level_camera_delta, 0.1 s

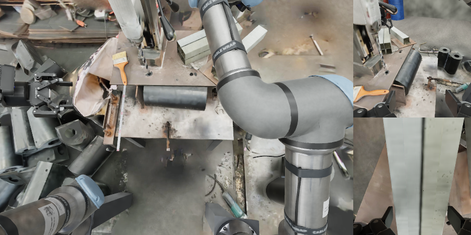R 109 650 589, -27 96 -13, 44 0 -90, 87. L -371 527 253, 84 50 19, 22 1 -98, 82. Camera 893, -5 95 31, 100 5 0

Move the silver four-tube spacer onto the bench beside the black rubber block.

R500509500500500500501 L500500500500500500499
